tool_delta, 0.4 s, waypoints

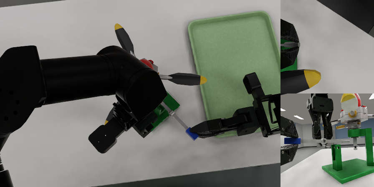R 141 978 185, -98 4 -19, 5 100 -7, 14. L -7 996 203, -1 100 -1, -67 1 74, 13. Camera 1082, 0 96 29, 100 0 0

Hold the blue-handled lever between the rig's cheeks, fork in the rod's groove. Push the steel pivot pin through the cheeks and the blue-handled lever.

R505515506500500500486 L500500500500500500487
